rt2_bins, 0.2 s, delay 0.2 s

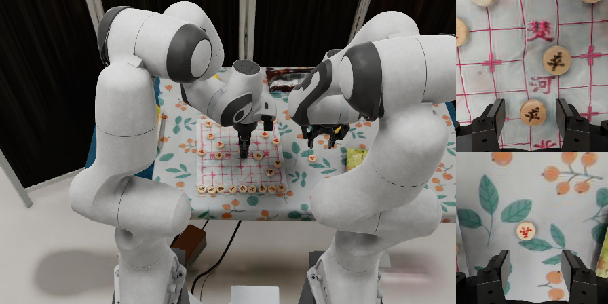R 369 -213 93, 0 0 -100, -1 -100 0, 46. L 403 10 24, 0 0 -100, -100 0 0, 46. Camera -521 33 1162, 62 2 -78, 2 -100 0

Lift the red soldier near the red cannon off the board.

0 128 128 127 128 128 128 117 128 131 146 121 127 128 99
